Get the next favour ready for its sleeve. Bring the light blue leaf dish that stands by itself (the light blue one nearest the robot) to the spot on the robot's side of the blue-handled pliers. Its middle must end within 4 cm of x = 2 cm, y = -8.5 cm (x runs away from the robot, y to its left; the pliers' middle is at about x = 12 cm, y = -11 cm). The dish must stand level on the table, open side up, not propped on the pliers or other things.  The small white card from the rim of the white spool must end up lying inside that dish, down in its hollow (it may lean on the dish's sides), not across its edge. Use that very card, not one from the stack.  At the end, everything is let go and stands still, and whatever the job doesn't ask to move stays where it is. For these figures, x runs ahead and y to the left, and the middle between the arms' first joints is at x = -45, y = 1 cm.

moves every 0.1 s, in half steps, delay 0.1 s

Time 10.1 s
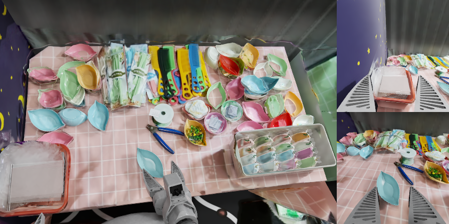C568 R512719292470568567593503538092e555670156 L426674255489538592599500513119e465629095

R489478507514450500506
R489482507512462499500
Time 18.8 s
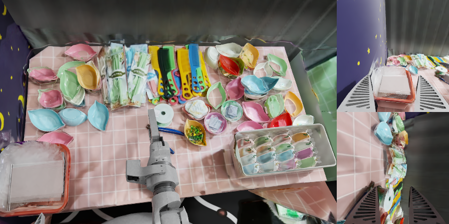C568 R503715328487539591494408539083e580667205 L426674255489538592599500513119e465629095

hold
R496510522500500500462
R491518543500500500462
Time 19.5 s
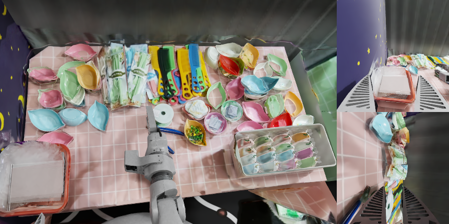C568 R501719336487539591494408538044e575667208 L426674255489538592599500513119e465629095

R500504502
R502504500
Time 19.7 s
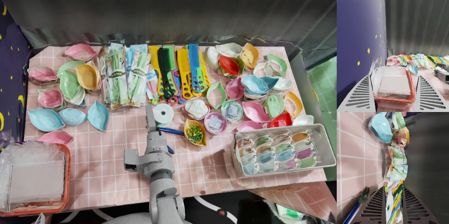C568 R501719337487539591494408538044e574667208 L426674255489538592599500513119e465629095

R502504500
R502504500
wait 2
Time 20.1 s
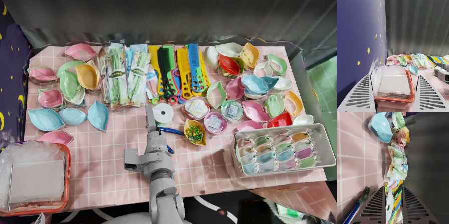C568 R501719337487539591495408539044e574667208 L426674255489538592599500513119e465629095

hold
R502502500500500500460
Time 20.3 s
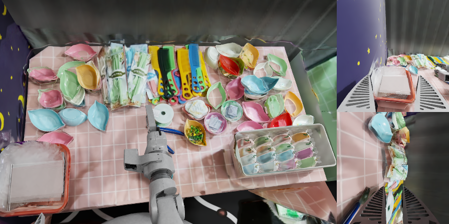C568 R501719337487539591495408539044e574667208 L426674255489538592599500513119e465629095

R502502500500500500460
R500502498500500500475
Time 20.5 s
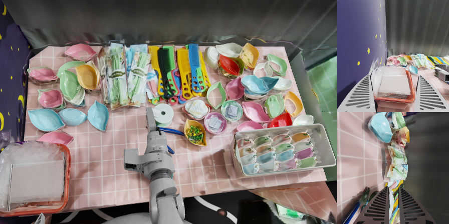C568 R501719337487539591495408539002e574667208 L426674255489538592599500513119e465629095

hold
R500500498
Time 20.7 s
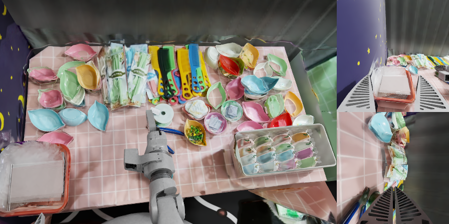C568 R501719337487539591495408539002e574667208 L426674255489538592599500513119e465629095

R500498498
R502488486
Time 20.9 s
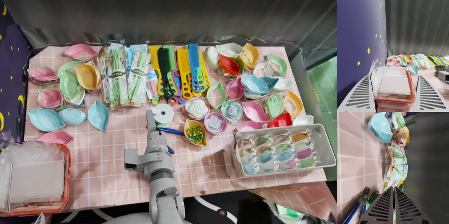C568 R501719337487539591495408539002e574667208 L426674255489538592599500513119e465629095

R501478474
R506470466
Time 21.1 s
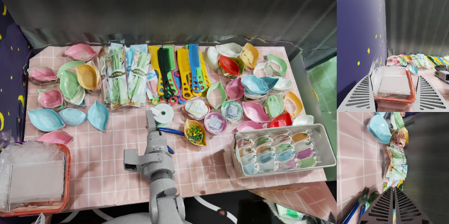C568 R501716335487539591495408539002e576667208 L426674255489538592599500513119e465629095

R508468465e523504476
R508480479e512506479
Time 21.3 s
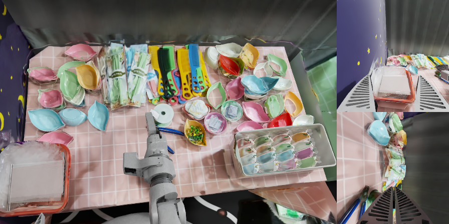C568 R501712332487539591495408538002e577667207 L426674255489538592599500513119e465629095

R505502489
R504502496
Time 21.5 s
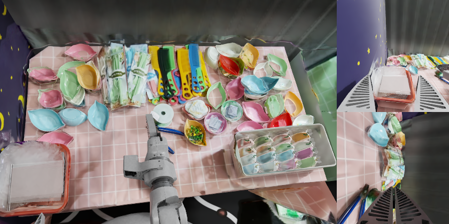C568 R501713330487539591495408539002e578667206 L426674255489538592599500513119e465629095

R504498498
R504498500
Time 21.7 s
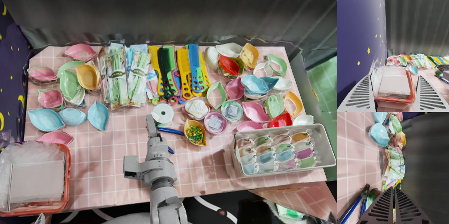C568 R501713330487539591495408539002e578667205 L426674255489538592599500513119e465629095

R504498500
hold
hold
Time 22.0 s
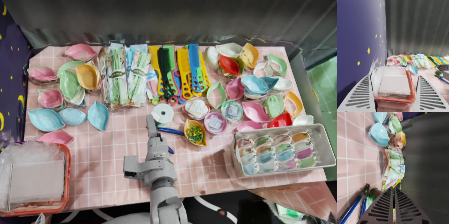C568 R502713330487539591495408539002e578667205 L426674255489538592599500513119e465629095

hold
hold
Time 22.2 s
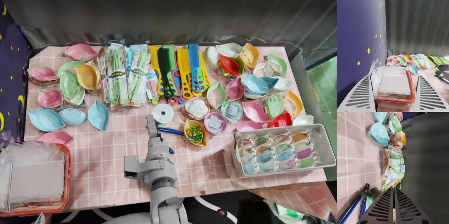C568 R502713330487539591495408539002e579667205 L426674255489538592599500513119e465629095

R508500467492494497498
R513502435486488496498
R523504404479482494498
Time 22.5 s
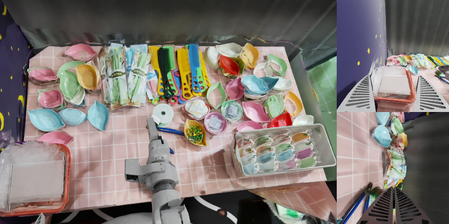C568 R502713323484544588492410544002e585665205 L426674255489538592599500513119e465629095

R531504387475480491498
R535500385475480491498e590462466
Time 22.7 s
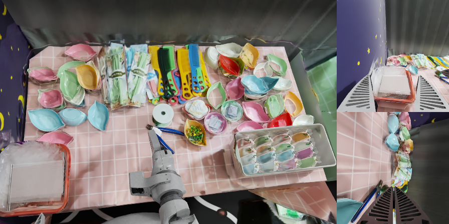C568 R504714311479553582486415551002e594661204 L426674255489538592599500513119e465629095

R534498393477482491498e577464456
R521526396477482493498
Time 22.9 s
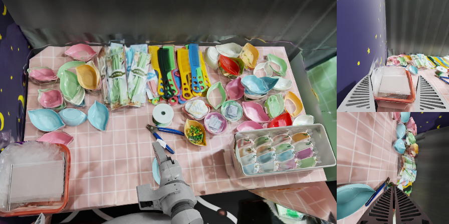C568 R508713301476560576481420557002e602658201 L426674255489538592599500513119e465629095

R515532415483486494498
R510544443488492497498
